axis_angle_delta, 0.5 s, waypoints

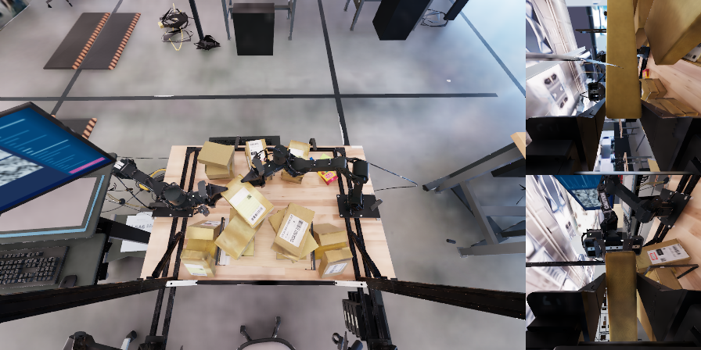R 16 92 306, -50 86 -4, 1 -4 -100, 41. L -20 167 306, 26 -97 -2, 1 3 -100, 40. Camera -302 8 1051, 43 1 -90, 0 -100 -1

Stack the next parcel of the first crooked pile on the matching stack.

right rotation: 0.82 0.50 0.28 0.1; gripper: 2.5
left position: 0.0 0.0 0.0; gripper: 2.6
